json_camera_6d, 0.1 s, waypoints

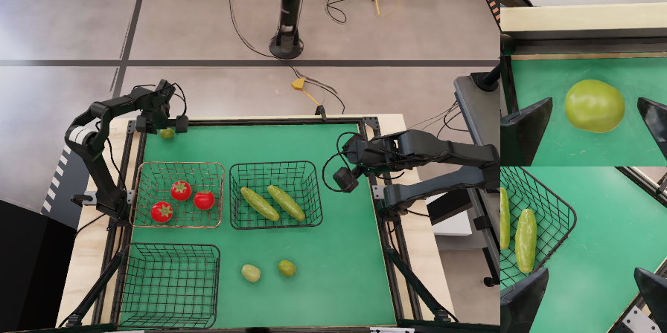R 285 -2 894, -30 7 95, 73 -62 27, 79. L -323 -131 1175, 0 33 94, 100 0 0, 79. Camera 1033, -1 -43 -90
{"right": {"position": [0.285, -0.002, 0.894], "rotation": [-0.610, -0.781, -0.135, 0.735, -0.621, 0.273], "gripper": 0.079}, "left": {"position": [-0.323, -0.131, 1.175], "rotation": [0.002, -0.944, 0.329, 1.000, 0.003, 0.000], "gripper": 0.079}}

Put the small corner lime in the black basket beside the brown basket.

{"right": {"position": [0.285, -0.001, 0.894], "rotation": [-0.606, -0.784, -0.136, 0.737, -0.617, 0.275], "gripper": 0.080}, "left": {"position": [-0.323, -0.130, 1.177], "rotation": [0.001, -0.944, 0.330, 1.000, 0.002, 0.003], "gripper": 0.023}}
